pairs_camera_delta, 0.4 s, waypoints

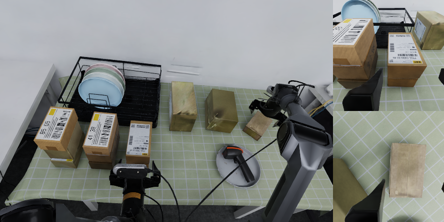R 430 30 876, 10 40 91, 76 56 -33, 99. L -98 176 658, -5 -47 88, 99 8 10, 99. Camera 765, 11 -61 -79

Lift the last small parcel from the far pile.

R: position x=+15 y=+30 z=+79 rotation rx=+1.6 ry=+1.2 rz=+1.5 grip=+1 | L: position x=+0 y=+0 z=+0 grip=+1
